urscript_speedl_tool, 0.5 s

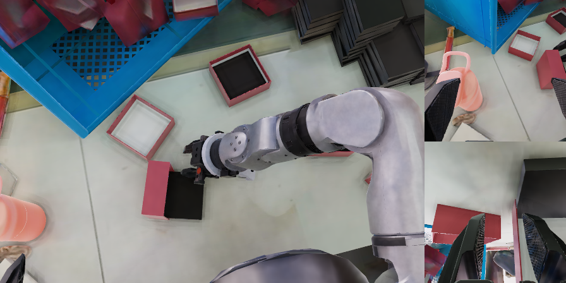R -45 679 150, -58 81 6, -11 0 -99, 32. L -253 449 -7, 11 58 81, 99 -1 -13, 82. Camera 714, 0 96 26, 100 0 0

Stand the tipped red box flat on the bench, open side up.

speedl(in_tool([-0.001, 0.023, -0.004, 0.00, 0.00, 0.01]), a=5) # right
rq_move(155) # right
speedl(in_tool([0.000, 0.000, 0.000, 0.00, 0.00, 0.00]), a=5) # left
rq_move(0) # left
